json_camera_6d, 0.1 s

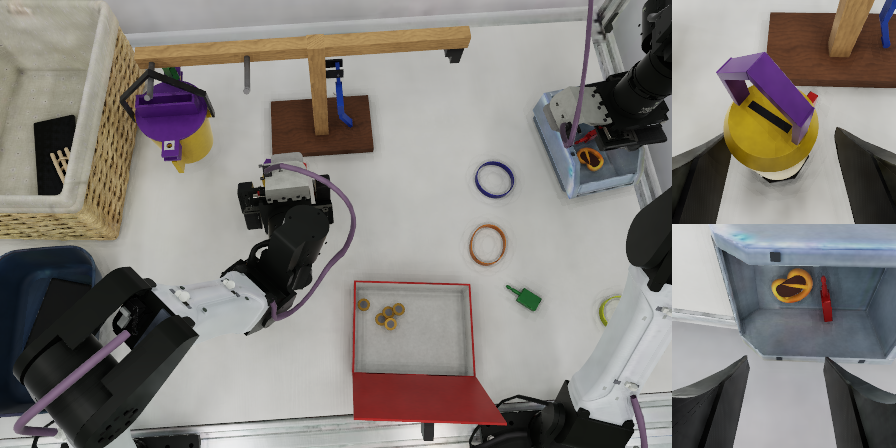R 445 -151 780, 1 33 94, -25 -91 32, 57. L -80 -58 811, -11 -80 59, 99 -11 4, 80. Camera 811, -1 -33 -94
{"right": {"position": [0.445, -0.151, 0.780], "rotation": [-0.968, 0.239, -0.075, -0.250, -0.913, 0.321], "gripper": 0.057}, "left": {"position": [-0.080, -0.058, 0.811], "rotation": [-0.034, -0.588, -0.808, 0.994, -0.106, 0.035], "gripper": 0.080}}

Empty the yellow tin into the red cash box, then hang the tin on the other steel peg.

{"right": {"position": [0.445, -0.151, 0.780], "rotation": [-0.968, 0.239, -0.075, -0.250, -0.913, 0.322], "gripper": 0.057}, "left": {"position": [-0.086, -0.068, 0.811], "rotation": [-0.036, -0.572, -0.819, 0.992, -0.119, 0.040], "gripper": 0.080}}
